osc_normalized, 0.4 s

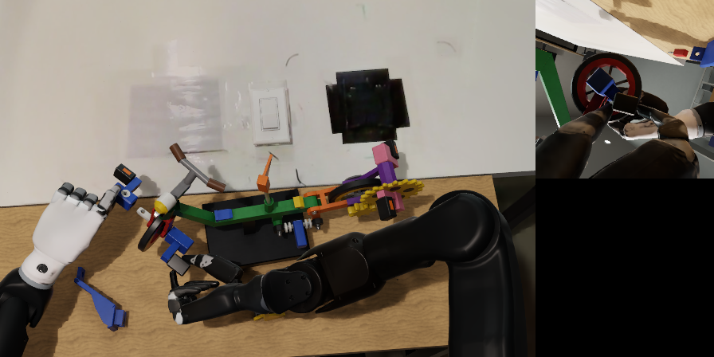R 386 120 130, 75 58 -31, -66 69 -31, 22, tips 15 89 169, 14 128 188, 6 91 124, -8 97 116, -31 110 118. L 507 208 145, 71 -54 -45, 23 -42 88, 21, tips -12 98 163, -12 144 169, -3 110 116, 11 112 111, 35 114 109. Camera 139 15 1118, 35 -4 -94, -12 -99 0

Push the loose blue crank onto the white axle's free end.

[0.000, 0.000, 0.000, 0.000, 0.000, 0.000, 1.00, 0.000, 0.000, 0.000, 0.000, 0.000, 0.000, 0.000, 0.000, 0.000, 0.000, 0.000, 0.000, 0.000, 0.000, 0.000, -0.016, 0.000, -0.019, -0.036, -0.037, -0.005, 1.00, 0.000, 0.000, 0.000, 0.000, 0.000, 0.000, 0.000, 0.000, 0.000, 0.000, 0.000, 0.000, 0.000, 0.000, 0.000]
